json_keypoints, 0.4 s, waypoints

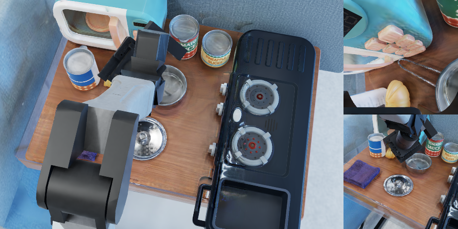R 402 96 31, 55 43 -72, -17 -79 -59, 55. Camera 8 -120 859, 38 9 -92, 22 -98 0
{"arm": {"points": [336.8, 44.4, 117.1, 408.6, 125.0, 52.7, 395.9, 66.4, 8.4]}}

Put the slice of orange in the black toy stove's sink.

{"arm": {"points": [342.4, 47.5, 120.0, 416.7, 126.5, 56.6, 405.4, 67.3, 13.2]}}
